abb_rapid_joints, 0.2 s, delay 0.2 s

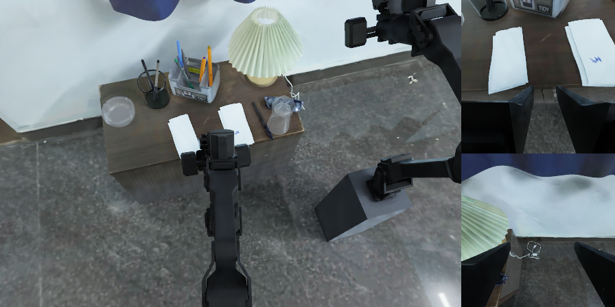R joints 0 70 75 -44 1 -1, 353 -232 284, 77 -2 -64, 0 -100 2, 86. L joints -13 43 10 -16 -10 -4, 223 210 29, 67 3 -74, -5 -99 -9, 30. Camera -165 266 900, 39 -11 -91, -26 -97 1
T_ROB_R: MoveAbsJ [-0.2,70.0,74.8,-44.4,0.9,-0.6], vmax, fine, tool0;
T_ROB_R: g_MoveTo 85.6;
T_ROB_L: MoveAbsJ [-13.1,42.7,10.5,-16.3,-10.1,-4.0], vmax, fine, tool0;
T_ROB_L: g_MoveTo 29.7;

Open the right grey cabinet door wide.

T_ROB_L: MoveAbsJ [-13.1,40.2,9.4,-19.3,-9.8,-4.3], vmax, fine, tool0;
T_ROB_L: g_MoveTo 29.8;
